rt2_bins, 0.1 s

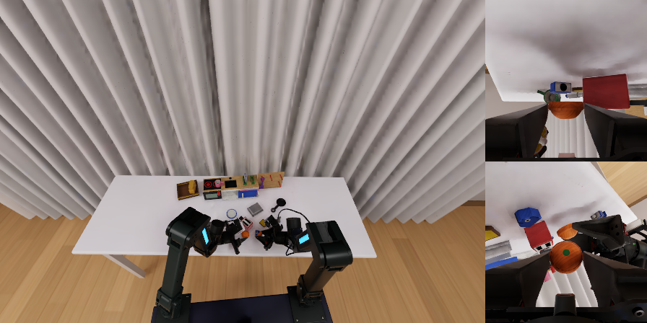R 261 -109 85, 37 77 -52, -69 60 40, 39. L 287 -34 43, 28 -82 -50, 95 32 1, 39. Camera -112 -5 1016, 68 -4 -73, -6 -100 0

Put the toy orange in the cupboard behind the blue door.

0 128 128 128 128 128 128 175 128 128 128 128 128 128 174
